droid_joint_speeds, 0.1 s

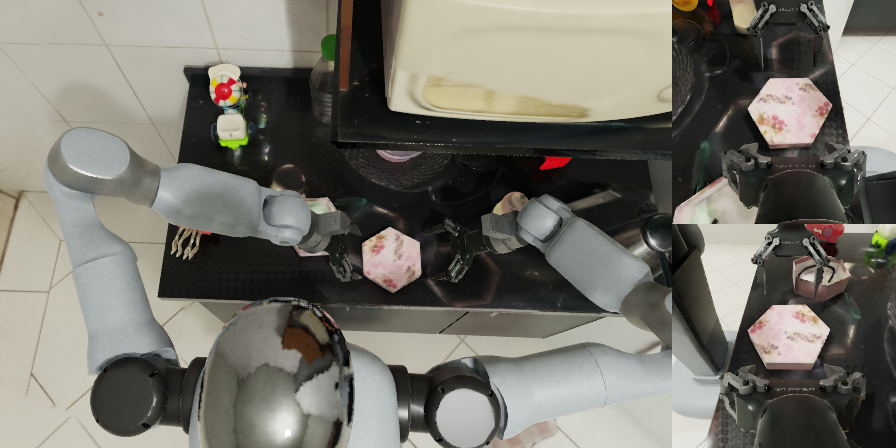R joints -140 -17 67 99 42 12 -50, 335 -253 40, -4 66 -75, 100 6 0, 101. L joints 150 65 -83 -111 -84 24 1, 329 -104 40, 1 -54 -84, -100 -3 0, 101. Camera -16 -47 1217, 34 1 -94, 4 -100 1

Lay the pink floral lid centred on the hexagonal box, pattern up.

[-0.07, -0.06, 0.00, -0.01, 0.01, 0.02, 0.09, 0.00, 0.03, 0.02, 0.02, 0.02, 0.02, -0.01, -0.01, 0.00]
